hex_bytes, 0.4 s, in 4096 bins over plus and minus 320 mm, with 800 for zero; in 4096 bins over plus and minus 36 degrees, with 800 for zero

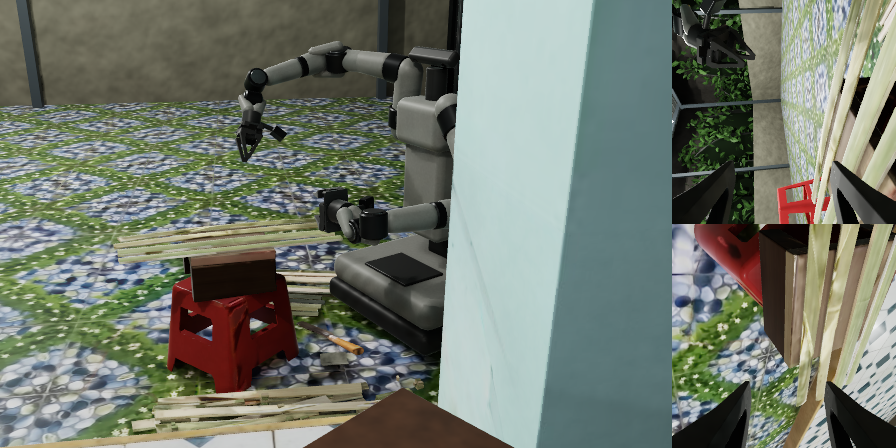R -266 494 1935, -10 84 -53, 33 -48 -81, 42. L -45 538 1613, -54 11 84, 4 99 -10, 56. Camera 1032, 0 34 94, 100 0 0

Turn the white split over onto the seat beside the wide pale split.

done
